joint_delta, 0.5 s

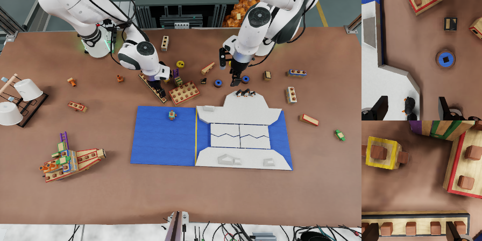R joints 16 24 32 -134 -28 152 -59, 326 -126 21, 1 0 -100, 76 65 0, 89. L joints -14 -14 -24 -150 -6 137 59, 336 274 173, 0 0 -100, -100 3 0, 70. Camera 826 30 936, -33 -2 -94, 0 100 -2

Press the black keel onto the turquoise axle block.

R499493502493502499499501 L500500500500500500500501
